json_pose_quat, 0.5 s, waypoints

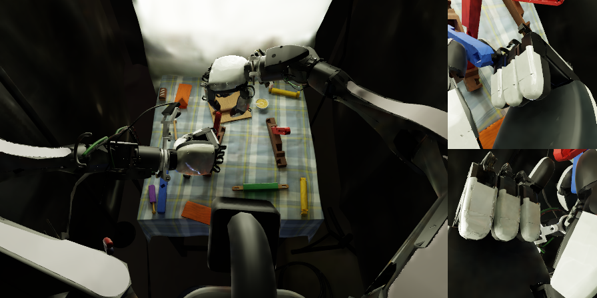R 459 33 153, -55 27 -79, -36 -93 -7, 26, tips 45 98 67, 46 46 73, 24 75 6, 38 73 -9, 50 73 -26. L 395 89 106, 56 -10 -82, -22 -97 -4, 12, tips 39 -90 69, 39 -51 72, 23 -73 11, 38 -73 -4, 48 -73 -18. Camera -12 25 755, 50 1 -86, 3 -100 1
{"right": {"position": [0.459, 0.033, 0.153], "rotation": [0.093, -0.931, 0.164, 0.312], "gripper": 0.026, "thumb": [0.045, 0.098, 0.067], "index": [0.046, 0.046, 0.073], "middle": [0.024, 0.075, 0.006], "ring": [0.038, 0.073, -0.009], "little": [0.050, 0.073, -0.026]}, "left": {"position": [0.395, 0.089, 0.106], "rotation": [0.016, 0.948, -0.113, 0.297], "gripper": 0.012, "thumb": [0.039, -0.090, 0.069], "index": [0.039, -0.051, 0.072], "middle": [0.023, -0.073, 0.011], "ring": [0.038, -0.073, -0.004], "little": [0.048, -0.073, -0.018]}}

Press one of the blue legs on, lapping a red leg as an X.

{"right": {"position": [0.469, 0.044, 0.145], "rotation": [0.075, -0.947, 0.125, 0.285], "gripper": 0.032, "thumb": [0.045, 0.097, 0.067], "index": [0.046, 0.047, 0.072]}, "left": {"position": [0.395, 0.088, 0.106], "gripper": 0.000, "thumb": [0.039, -0.091, 0.069]}}
